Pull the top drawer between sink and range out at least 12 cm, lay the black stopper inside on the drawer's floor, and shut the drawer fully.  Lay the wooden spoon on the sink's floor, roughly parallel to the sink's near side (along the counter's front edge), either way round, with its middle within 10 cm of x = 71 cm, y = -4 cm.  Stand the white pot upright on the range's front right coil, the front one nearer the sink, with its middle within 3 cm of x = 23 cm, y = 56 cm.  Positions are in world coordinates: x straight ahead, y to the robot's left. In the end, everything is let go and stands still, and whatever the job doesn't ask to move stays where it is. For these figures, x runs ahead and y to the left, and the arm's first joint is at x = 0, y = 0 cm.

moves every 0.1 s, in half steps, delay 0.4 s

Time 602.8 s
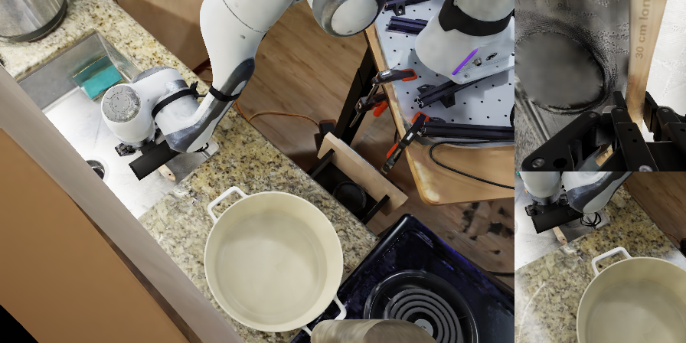C568 R421724358483596523420500440017e529599373

R492500493
R494500492
R494500492
R493500490
R493500490
R493500490503498501529
R494500492503498501529
R494500492500498500528
R494500492500498500519
R494500492500498500510
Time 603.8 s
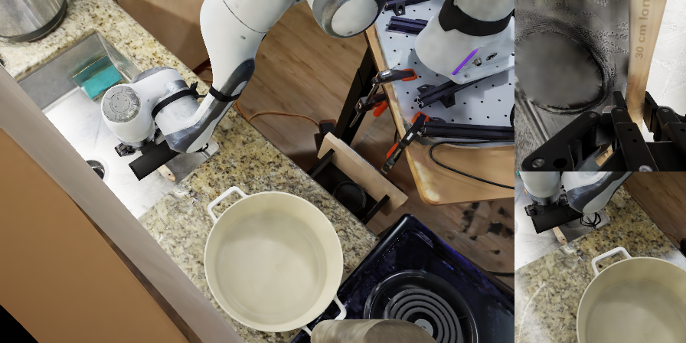C568 R421724358483596523420500439017e529600373

R494500492
R494500492
R494500492
R495500494
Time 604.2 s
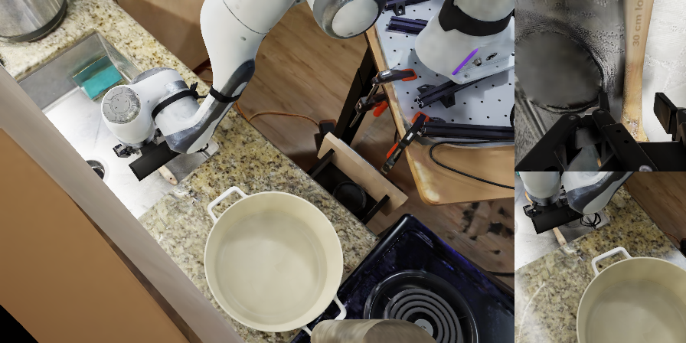C568 R421724358482596523421500439046e529600372

R495502496
R498502496
hold
hold
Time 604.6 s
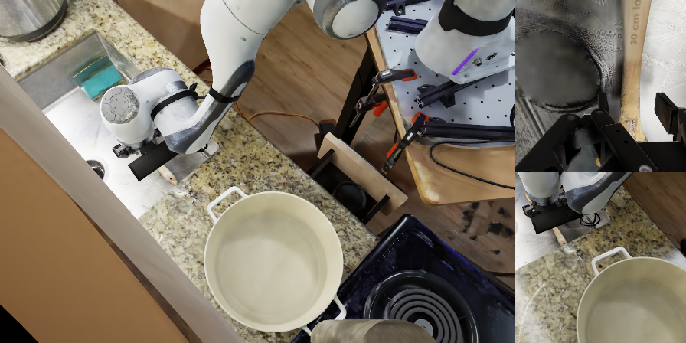C568 R420724358482596523421500439046e529601372

R500464500
R500426500
R501384502
R505352502
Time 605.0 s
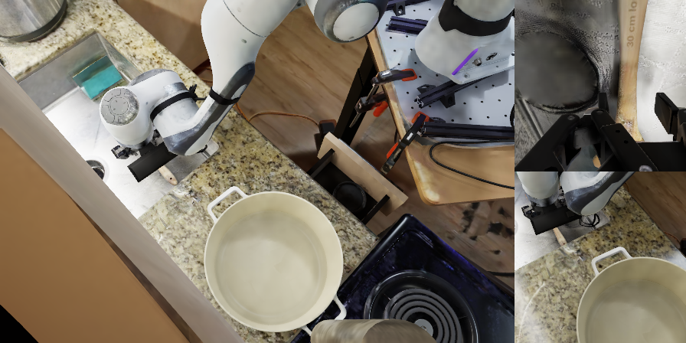C568 R420724357482596523421500438046e529600372

R515334503
R530328505
R550334501
R568342496497502495500
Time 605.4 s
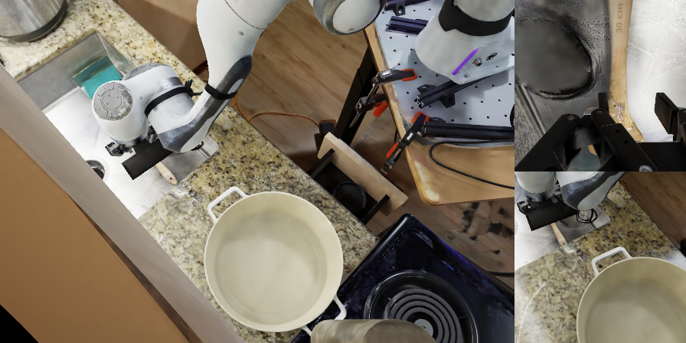C568 R416714357481595523422499438046e528592372

R591356484494502492500
R611364474491502491500
R628374460486500489500
R611410467489500492500
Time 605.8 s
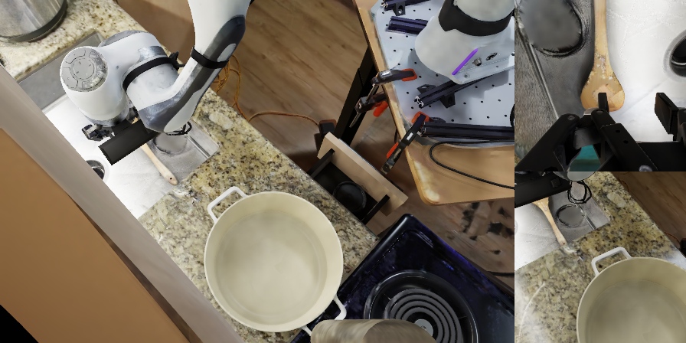C568 R414693356480595523422498438046e527573371

R617410461487500493500
R625412458486500494500
R633406449483500493500
R632412447484500495491
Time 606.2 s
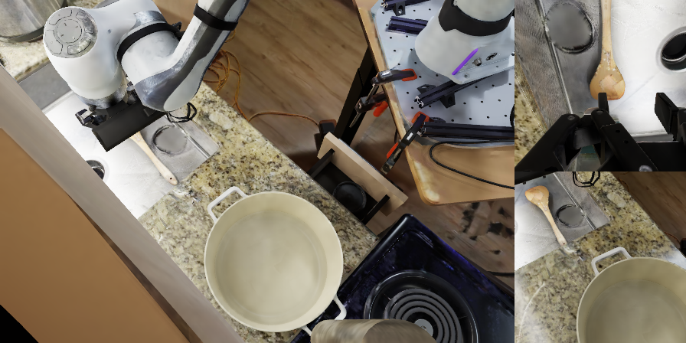C568 R424673351483597519422499438046e532551372

R628420451485498497491
R622434457486500498494
R619450461488500499500
R619462461488500499500
